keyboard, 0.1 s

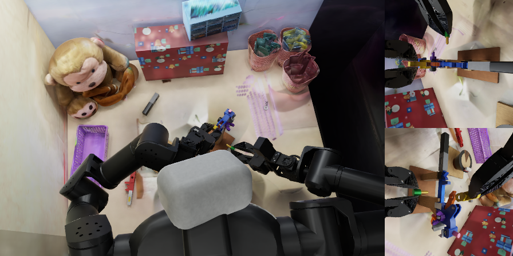R 134 1123 341, -61 65 46, 56 -6 82, 13. L 58 1034 390, 39 72 57, -81 -2 58, 10. Camera 1266, -2 93 35, 100 2 0

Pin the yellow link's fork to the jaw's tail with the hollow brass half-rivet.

R> a1 w4 e1 x13 L> x10
